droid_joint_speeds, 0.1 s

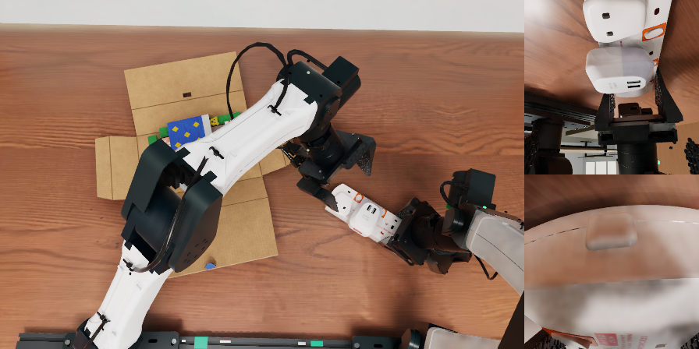R joints -16 85 30 -26 -25 111, 232 -254 20, 25 34 -91, -83 56 -2, 66. L joints -43 134 119 -70 40 -91, 282 -147 132, -37 -52 -77, 74 -66 9, 92. Camera 43 1 750, 39 1 -92, 2 -100 -1

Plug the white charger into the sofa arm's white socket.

[0.00, 0.00, 0.00, 0.00, 0.00, 0.00, 0.75, -0.06, 0.04, -0.12, 0.20, 0.01, -0.15, 0.10]
